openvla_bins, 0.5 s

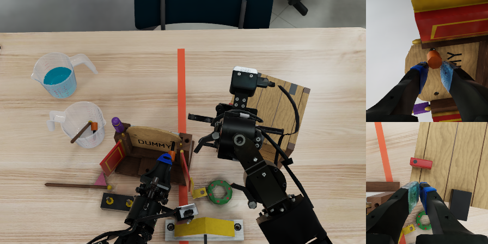R 100 -10 757, 10 -16 98, 98 16 -7, 0. L -34 76 809, 33 -82 47, -13 45 88, 15. Camera 865, 0 -43 -90

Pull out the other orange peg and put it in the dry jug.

128 128 128 128 128 128 0 129 132 125 128 128 128 25
